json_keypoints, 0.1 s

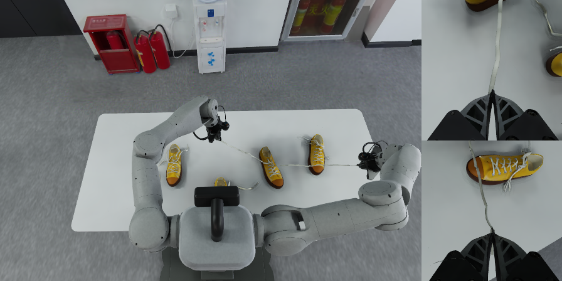R 325 -664 193, 29 4 -96, 90 -36 26, 3. L 497 -25 153, -7 -26 -96, -97 26 0, 3. Camera -129 1 1268, 49 2 -87, -1 -100 -2
{"right": {"points": [290.1, -668.8, 308.1, 314.8, -659.7, 190.5, 335.1, -667.8, 196.3]}, "left": {"points": [505.1, 5.6, 268.5, 485.7, -22.1, 152.8, 507.7, -27.9, 152.7]}}

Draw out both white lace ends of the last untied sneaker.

{"right": {"points": [289.8, -672.7, 309.0, 315.8, -664.1, 191.8, 333.7, -671.3, 197.0]}, "left": {"points": [505.6, 8.1, 269.3, 487.4, -20.1, 153.6, 506.7, -25.2, 153.6]}}
